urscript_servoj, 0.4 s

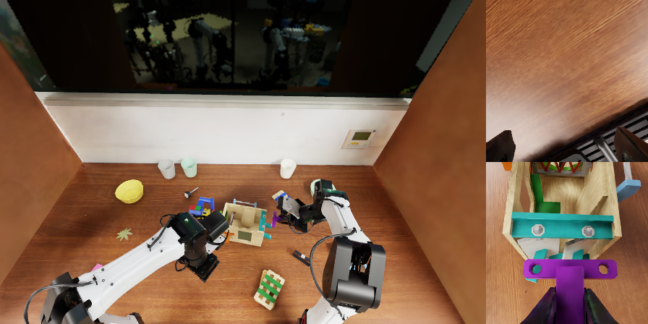R joints -12 99 74 -60 -44 -91, 344 -201 155, 20 67 -72, 98 -20 8, 16. L joints -45 84 72 -78 0 -10, 173 78 163, -2 1 -100, -57 -82 1, 64. Camera -57 -32 886, 69 -3 -73, -1 -100 3
servoj([-0.2068, 1.7209, 1.2891, -1.0524, -0.7612, -1.5824]) # right
rq_move(212) # right
servoj([-0.7906, 1.4685, 1.2593, -1.3659, -0.0003, -0.1791]) # left
rq_move(81) # left

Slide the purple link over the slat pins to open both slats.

servoj([-0.2015, 1.7503, 1.2467, -1.0441, -0.7755, -1.5976]) # right
rq_move(226) # right
